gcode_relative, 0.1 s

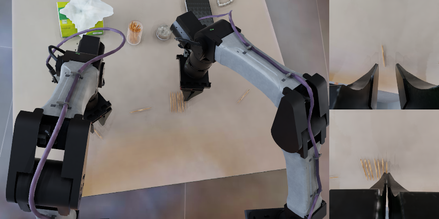R 351 -37 23, 2 1 -100, -4 -100 -1, 1. L 268 210 27, -2 0 -100, 61 -79 -2, 28. Camera 0 203 859, 34 -19 -92, -7 -98 18

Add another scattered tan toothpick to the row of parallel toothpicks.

T1 G91 G1 X0.0 Y0.0 Z0.0 A0.0 B0.1 C0.0 S0.0
T2 G91 G1 X-0.8 Y-0.2 Z-0.6 A-0.1 B0.1 C0.0 S28.1
